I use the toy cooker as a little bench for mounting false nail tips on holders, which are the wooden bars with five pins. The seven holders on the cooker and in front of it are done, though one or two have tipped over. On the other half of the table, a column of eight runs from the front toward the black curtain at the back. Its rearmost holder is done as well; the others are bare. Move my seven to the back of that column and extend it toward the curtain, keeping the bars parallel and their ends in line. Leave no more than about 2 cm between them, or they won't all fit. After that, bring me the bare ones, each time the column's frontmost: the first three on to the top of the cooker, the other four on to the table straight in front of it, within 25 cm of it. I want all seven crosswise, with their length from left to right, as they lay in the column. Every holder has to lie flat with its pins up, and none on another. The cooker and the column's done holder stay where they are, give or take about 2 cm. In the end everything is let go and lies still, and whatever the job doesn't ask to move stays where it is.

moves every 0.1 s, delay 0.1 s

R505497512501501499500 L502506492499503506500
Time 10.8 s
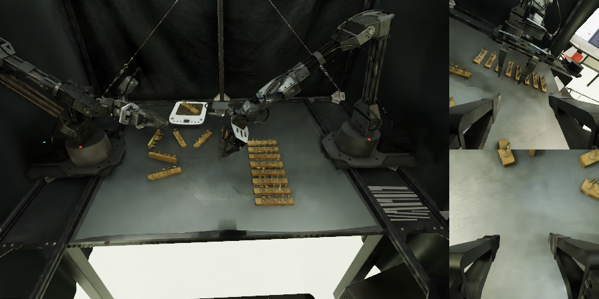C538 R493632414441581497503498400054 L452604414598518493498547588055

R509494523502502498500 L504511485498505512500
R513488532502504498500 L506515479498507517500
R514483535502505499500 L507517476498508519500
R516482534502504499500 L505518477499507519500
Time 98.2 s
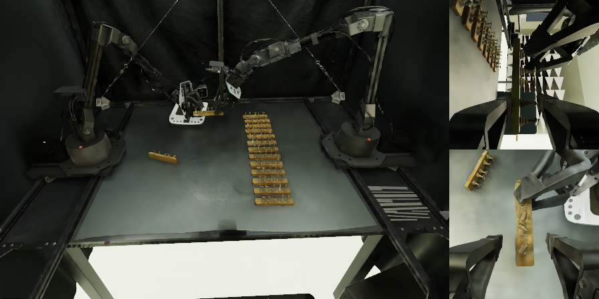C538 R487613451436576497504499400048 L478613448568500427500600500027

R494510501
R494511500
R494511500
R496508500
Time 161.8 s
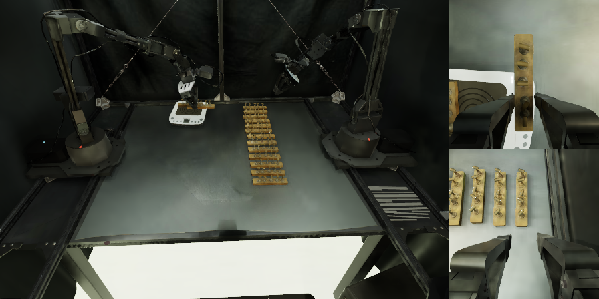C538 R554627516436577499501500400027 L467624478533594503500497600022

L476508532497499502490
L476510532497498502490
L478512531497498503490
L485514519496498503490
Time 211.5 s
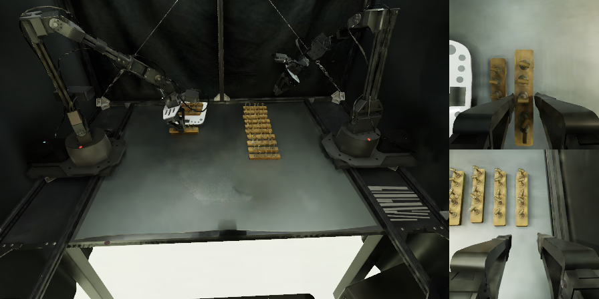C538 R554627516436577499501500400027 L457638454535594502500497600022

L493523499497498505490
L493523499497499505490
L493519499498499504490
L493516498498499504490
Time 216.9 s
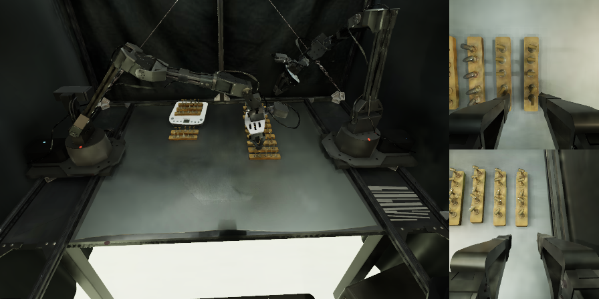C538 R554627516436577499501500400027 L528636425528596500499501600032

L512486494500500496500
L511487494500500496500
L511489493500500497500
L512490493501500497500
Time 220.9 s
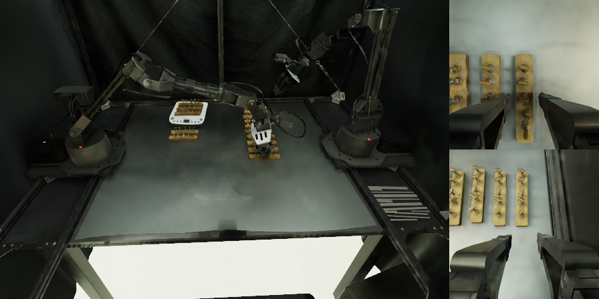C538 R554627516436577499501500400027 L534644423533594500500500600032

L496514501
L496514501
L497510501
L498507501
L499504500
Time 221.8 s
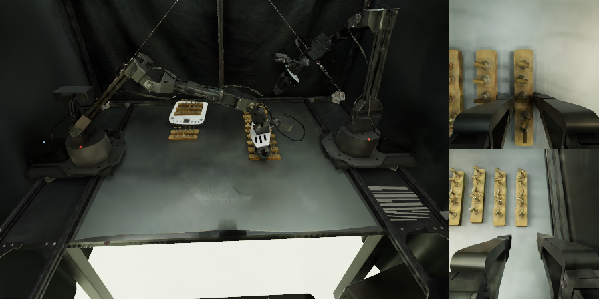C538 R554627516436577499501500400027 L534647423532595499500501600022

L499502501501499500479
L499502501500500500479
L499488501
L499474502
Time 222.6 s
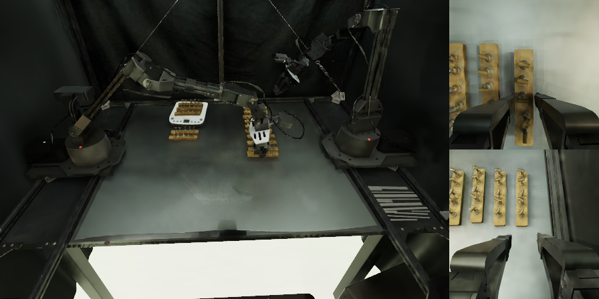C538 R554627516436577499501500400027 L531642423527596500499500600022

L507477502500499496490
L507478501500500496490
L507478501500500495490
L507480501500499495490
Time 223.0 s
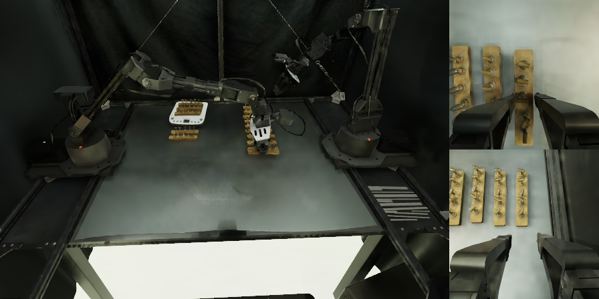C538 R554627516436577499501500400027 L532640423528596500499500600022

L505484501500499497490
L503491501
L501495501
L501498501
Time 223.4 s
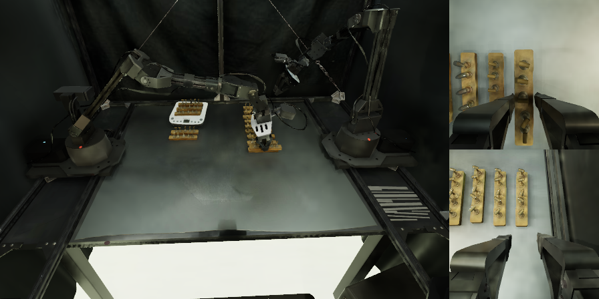C538 R554627516436577499501500400027 L533636423530595500499500600022

hold
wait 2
L489499504
L476500507
L466502509
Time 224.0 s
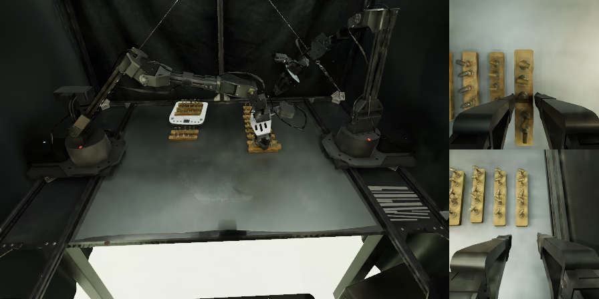C538 R554627516436577499501500400027 L532634423531595500499500600022

L461505512
L458508514
L458508513
L458509512
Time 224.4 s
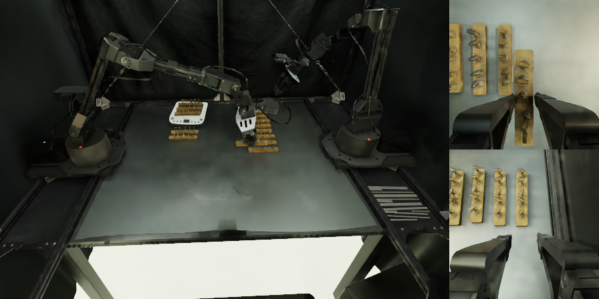C538 R554627516436577499501500400027 L520633426533595500499500600022

L457509512
L457510512
L457510512
L456512512
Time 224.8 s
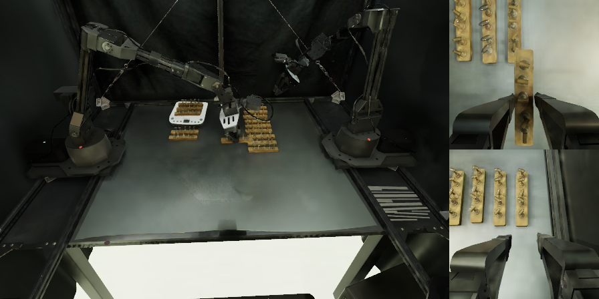C538 R554627516436577499501500400027 L506632430533594501499500600022

L456511512
L455512511
L456513511
L455513511
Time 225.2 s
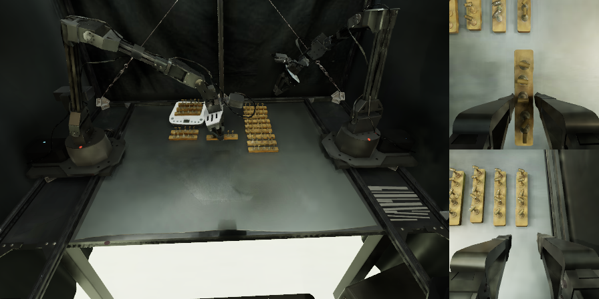C538 R554627516436577499501500400027 L493632433534594501499500600022

L455514512
L455514511500500503490
L454515511500500503490
L454515510499500504490
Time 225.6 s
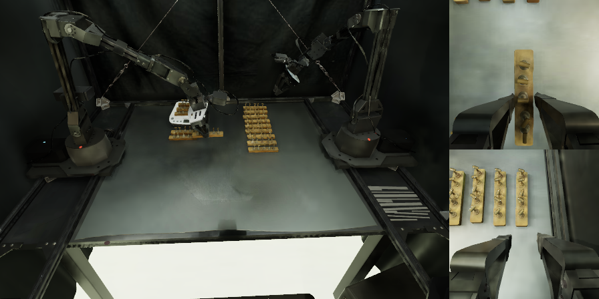C538 R554627516436577499501500400027 L480631437535594501499499600022

L454515510499499504490
L454516510499499504490
L455517509499500504490
L467516505499500505490
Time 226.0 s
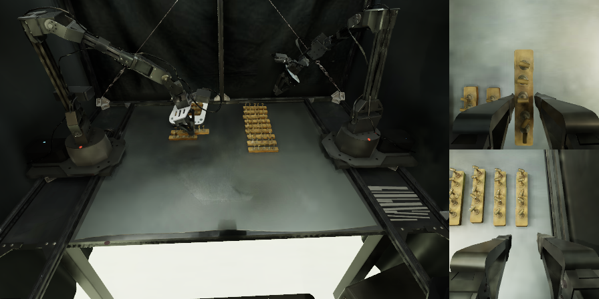C538 R554627516436577499501500400027 L467631441536593502499498600022

L472521504499499505490
L473526502498500505490
L473528503498500505490
L480527502498500505490
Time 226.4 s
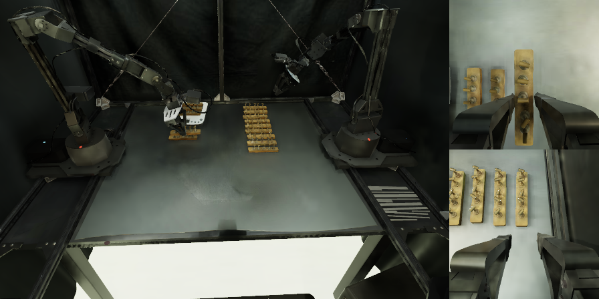C538 R554627516436577499501500400027 L459633443536593502499498600022

L486527499498500505490
L488527498498500505490
L488528497498500506490
L488526497498500506490
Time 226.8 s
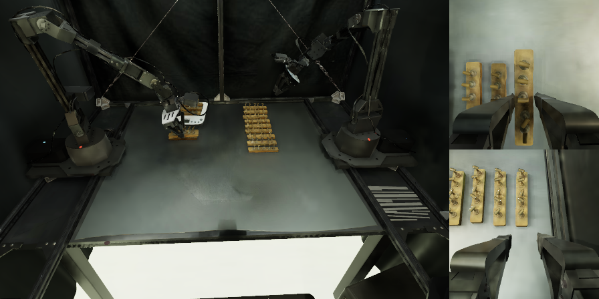C538 R554627516436577499501500400027 L458636443537593502499498600022

L488525497498500506490
L488526497498500506490
L488527497498500506490
L488523497498500506490
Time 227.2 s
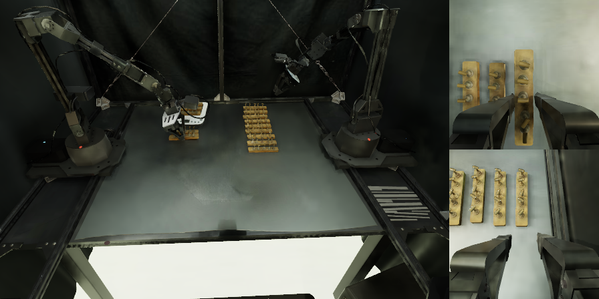C538 R554627516436577499501500400027 L458639444537593502499498600022

L487521497498500506490
L487519497498500506490
L487518497498500506490
L487519497498500506490
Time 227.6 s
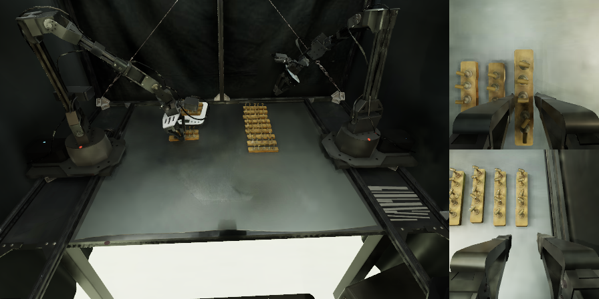C538 R554627516436577499501500400027 L458640444537593503499498600022

L487518497498500506490
L490513497498499505490
L494508498
L497504499
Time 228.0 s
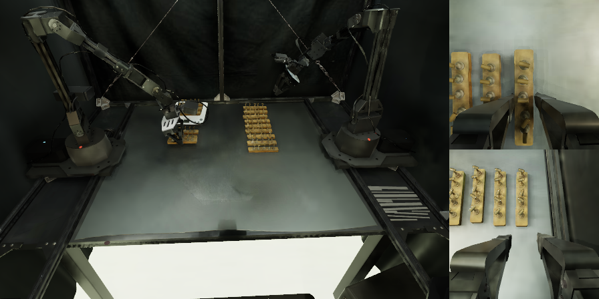C538 R554627516436577499501500400027 L456644443533595501499499600022

L498502500
hold
hold
hold
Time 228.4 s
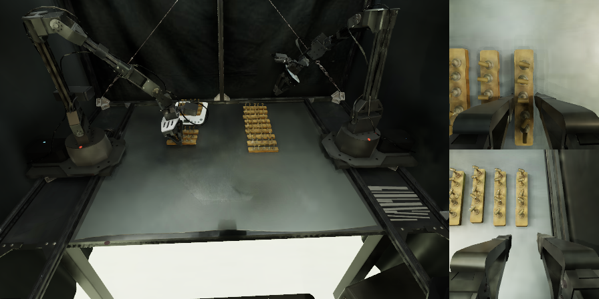C538 R554627516436577499501500400027 L455645443532595501499500600022

hold
L500504500
L501507500
L501506500
L501502500
L501500500501501499514
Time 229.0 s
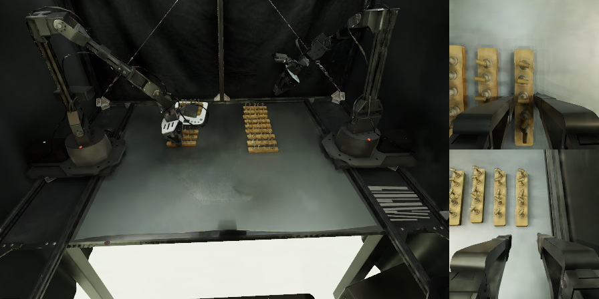C538 R554627516436577499501500400027 L455646443531595501497500600022

L501500500501501499506
L501485499
L501470499
L511462498
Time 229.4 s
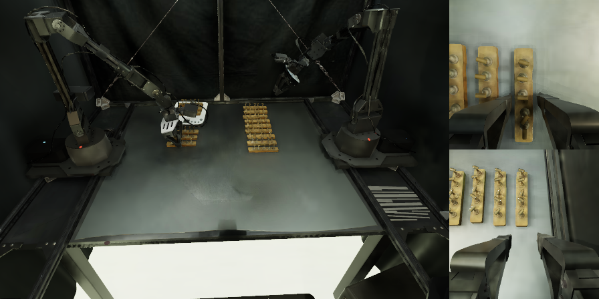C538 R554627516436577499501500400027 L454645442530595501498500600028

L522460499
L534471496501502498500
L541481494501502498500
L545490493
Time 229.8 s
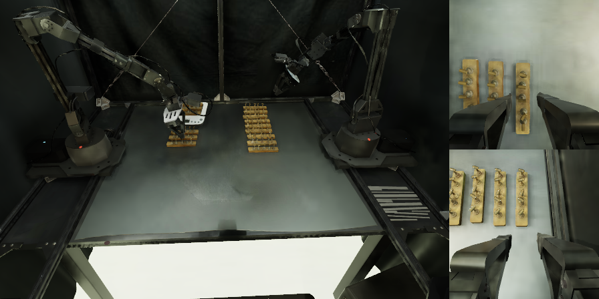C538 R554627516436577499501500400027 L460635442530595501497500600028

L545493493
L545493493500502498505
L546493492500502498505
L546493492
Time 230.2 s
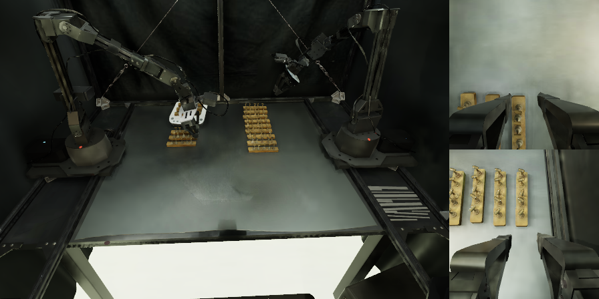C538 R554627516436577499501500400027 L473634441530595500498501600030

L546493491
L546492491501501497500
L546491491501501497500
L546491491501501497500
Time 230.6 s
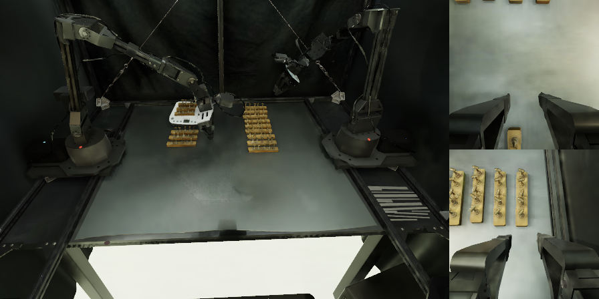C538 R554627516436577499501500400027 L487634439530595500498501600032

L546490491501502497500
L545489491
L545489491
L546488490
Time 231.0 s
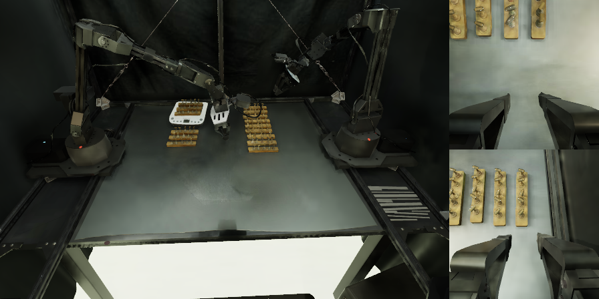C538 R554627516436577499501500400027 L501634438530596500498500600032

L546487490
L546487489
L546486489
L532486491
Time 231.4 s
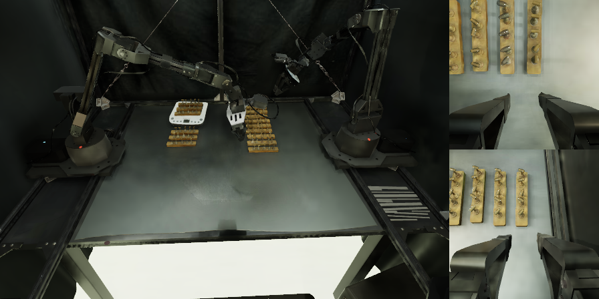C538 R554627516436577499501500400027 L515635437529596500498500600032

L529486491500501497500
L529487492500501497500
L528486492500501497500
L525486492500501496500
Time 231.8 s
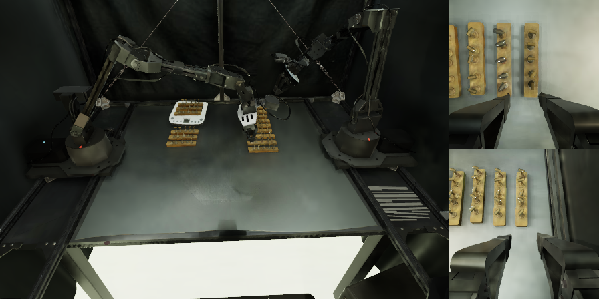C538 R554627516436577499501500400027 L523635436529596500498501600032

L522487491500501496500
L520487492500501496500
L518486492501501496500
L516486492501501496500
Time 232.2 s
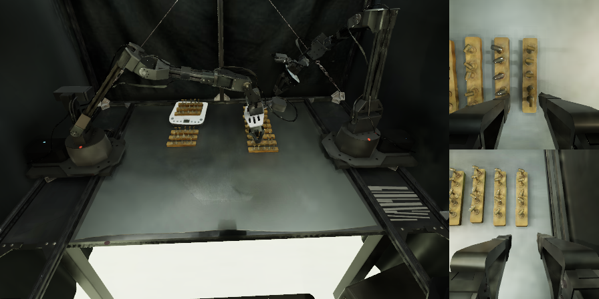C538 R554627516436577499501500400027 L528636435528596500498501600032

L514488493500501496500
L513489493500501496500
L513489494500501496500
L512487494501501496500
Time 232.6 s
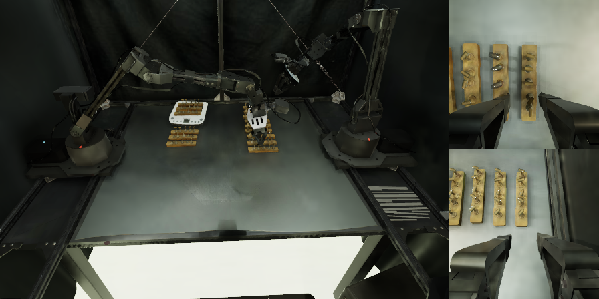C538 R554627516436577499501500400027 L531638435528596500498500600032

L510484494501501496500
L508483493500501496500
L508482493500501496500
L508483494500501496500
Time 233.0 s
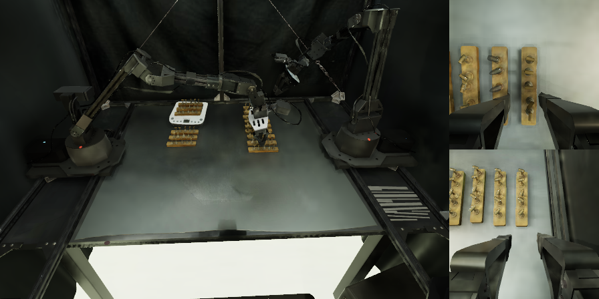C538 R554627516436577499501500400027 L531639435528596500498500600032

L507483494500501496500
L506486494500501497500
L504488496
L503490499
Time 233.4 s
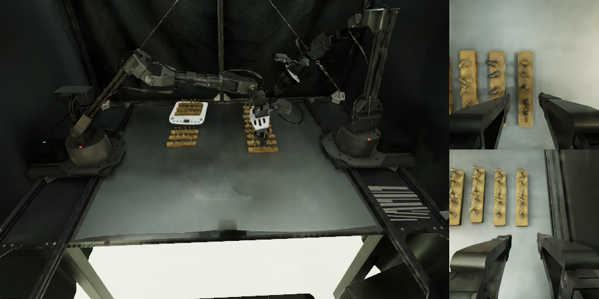C538 R554627516436577499501500400027 L533637434530595500499500600032

L501492500
L501492500
L501494500
L501497500
